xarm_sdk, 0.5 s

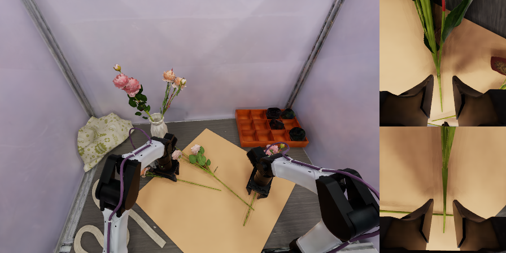R 252 -235 26, 14 -9 -99, -55 -84 0, 34. L 366 117 22, 3 1 -100, 95 -32 3, 31. Camera -73 48 831, 69 -2 -73, -6 -100 -3
right.set_servo_cartesian([252.4, -234.8, 26.4, 179.8, -9.6, -33.2])
right.set_gripper_position(323)
left.set_servo_cartesian([366.3, 117.3, 22.1, 178.4, -1.0, 71.2])
left.set_gripper_position(294)

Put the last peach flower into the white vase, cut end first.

right.set_servo_cartesian([252.3, -234.8, 26.3, 179.8, -9.5, -33.2])
right.set_gripper_position(317)
left.set_servo_cartesian([362.0, 120.9, 22.4, 179.4, -1.7, 71.2])
left.set_gripper_position(289)
